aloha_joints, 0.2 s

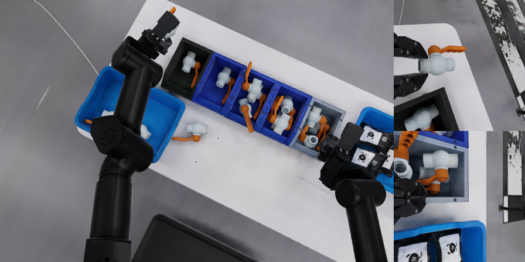R joints -50 -29 55 -72 -85 40 -42, 621 -171 70, 58 1 -82, 2 -100 0, 3. L joints -68 26 -44 -14 13 30 -29, 678 485 102, 57 7 -82, -25 -93 -25, 29. Camera 210 125 1410, 17 8 -98, 45 -89 0
[-1.193, 0.446, -0.776, -0.240, 0.224, 0.515, -0.501, 0.27, -0.869, -0.506, 0.968, -1.249, -1.482, 0.703, -0.741, 0.03]

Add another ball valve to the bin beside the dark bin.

[-1.172, 0.556, -0.888, -0.515, 0.400, 0.690, -0.454, 0.00, -0.868, -0.506, 0.970, -1.248, -1.482, 0.704, -0.741, 0.00]
